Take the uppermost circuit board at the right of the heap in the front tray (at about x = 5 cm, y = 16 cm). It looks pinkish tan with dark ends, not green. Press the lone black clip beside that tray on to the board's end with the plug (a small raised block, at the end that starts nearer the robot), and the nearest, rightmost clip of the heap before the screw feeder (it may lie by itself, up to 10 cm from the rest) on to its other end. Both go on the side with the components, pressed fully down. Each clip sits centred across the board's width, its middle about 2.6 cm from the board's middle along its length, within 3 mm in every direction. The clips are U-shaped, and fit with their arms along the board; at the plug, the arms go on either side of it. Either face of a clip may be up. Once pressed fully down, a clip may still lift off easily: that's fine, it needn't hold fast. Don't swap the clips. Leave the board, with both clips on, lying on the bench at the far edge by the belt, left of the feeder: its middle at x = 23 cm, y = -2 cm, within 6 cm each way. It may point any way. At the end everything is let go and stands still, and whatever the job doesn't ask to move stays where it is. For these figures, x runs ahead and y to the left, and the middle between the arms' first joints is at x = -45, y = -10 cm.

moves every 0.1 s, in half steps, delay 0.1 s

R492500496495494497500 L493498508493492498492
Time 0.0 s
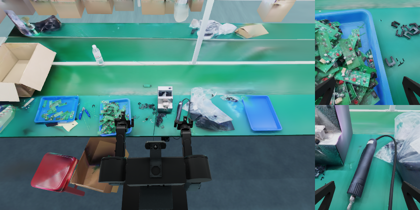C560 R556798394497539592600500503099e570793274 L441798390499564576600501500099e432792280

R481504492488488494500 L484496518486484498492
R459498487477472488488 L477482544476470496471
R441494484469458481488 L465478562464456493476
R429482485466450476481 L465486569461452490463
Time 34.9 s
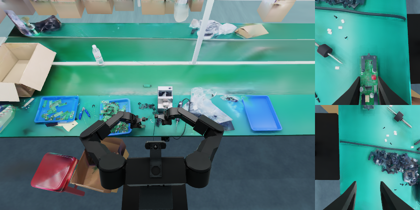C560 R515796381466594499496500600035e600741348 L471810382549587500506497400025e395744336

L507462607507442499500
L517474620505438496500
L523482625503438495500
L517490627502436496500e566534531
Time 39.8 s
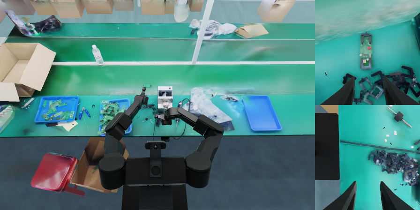C560 R515796381466594499496500600035e600741348 L475805437512588546597499477042e427752351

L495488504
L495488504
L495488504
L495490504
L495492504
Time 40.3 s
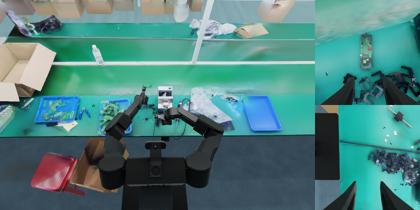C560 R515796381466594499496500600035e600741348 L475804437512587547597499477042e427752350

L500494503
L500496503
hold
hold
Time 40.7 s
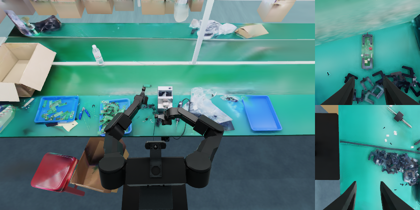C560 R515796381466594499496500600035e600741348 L475804437512587547597500477042e427752350

hold
hold
hold
hold
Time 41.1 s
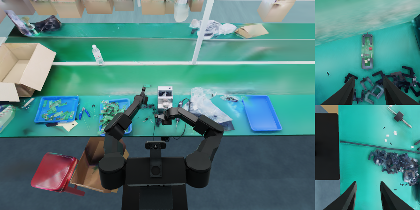C560 R515796381466594499496500600035e600741348 L475804437512587547597500477042e427752350

hold
hold
hold
hold
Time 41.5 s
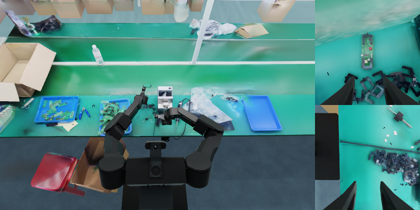C560 R515796381466594499496500600035e600741348 L475804437512587547597500477042e427752350

done
